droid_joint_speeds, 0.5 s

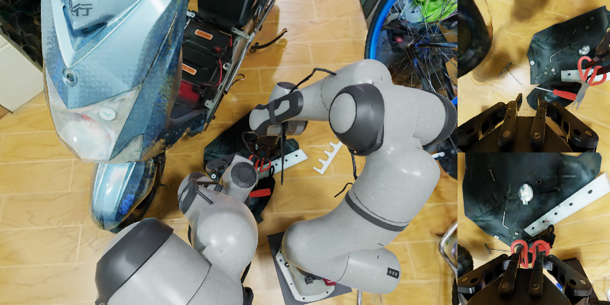R joints -31 35 25 -136 -2 142 23, 369 -205 143, -40 25 -88, -48 -87 -3, 30. L joints -95 19 39 -156 -15 167 -51, 268 -38 201, 11 11 -99, 14 -99 -9, 40. Camera 87 -4 1212, 30 -7 -95, -23 -97 0

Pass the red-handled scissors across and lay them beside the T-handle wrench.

[-0.02, 0.00, 0.09, 0.05, -0.01, -0.20, -0.16, 1.00, 0.06, -0.05, -0.08, 0.22, 0.11, -0.25, 0.31, 0.54]
